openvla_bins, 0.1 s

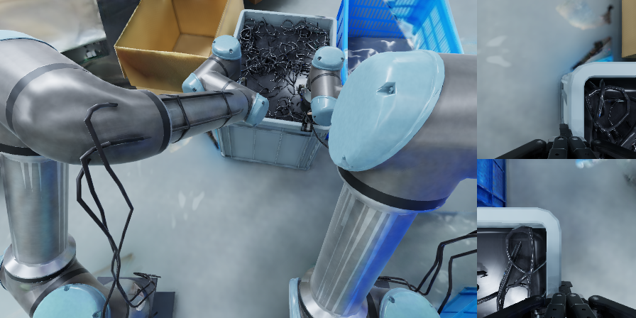R 234 -109 916, 2 46 89, -19 87 -45, 0. L -24 -150 947, 3 46 89, 19 -87 45, 0. Camera 1126, -3 -45 -89

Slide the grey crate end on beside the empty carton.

128 127 129 128 128 128 0 128 127 129 128 128 128 0
